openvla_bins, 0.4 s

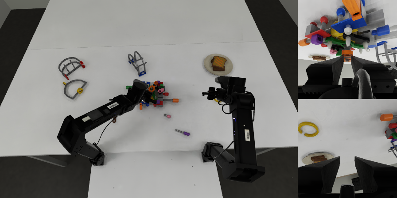R 319 -32 866, -17 -18 97, -98 -8 -18, 29. L -2 -37 954, 44 -27 86, -84 -46 29, 16. Camera 908, -2 -49 -87

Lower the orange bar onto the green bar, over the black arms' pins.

128 128 128 128 128 128 84 128 132 136 128 128 128 0
